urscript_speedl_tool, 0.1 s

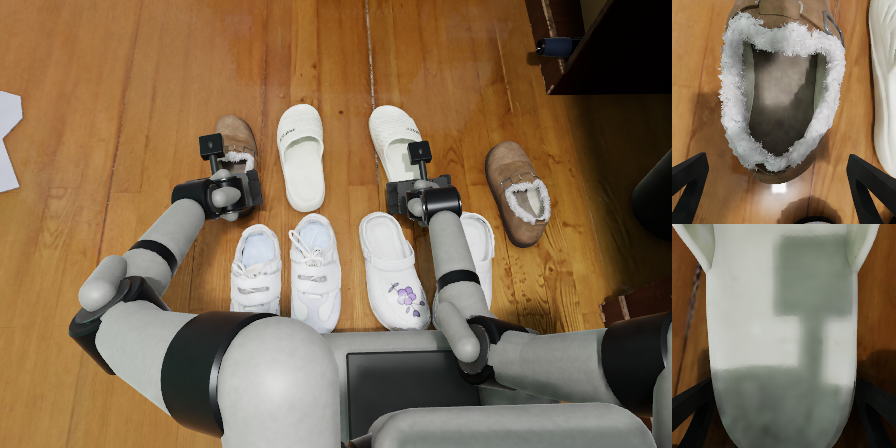R 184 971 479, -8 85 52, 99 -1 16, 89. L -201 897 443, -2 86 50, 98 -7 16, 89. Camera 988, 1 92 38, 100 -1 0

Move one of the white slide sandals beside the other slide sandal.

speedl(in_tool([0.000, 0.000, 0.000, 0.00, 0.00, 0.00]), a=5) # right
rq_move(0) # right
speedl(in_tool([0.000, 0.000, 0.000, 0.00, 0.00, 0.00]), a=5) # left
rq_move(0) # left
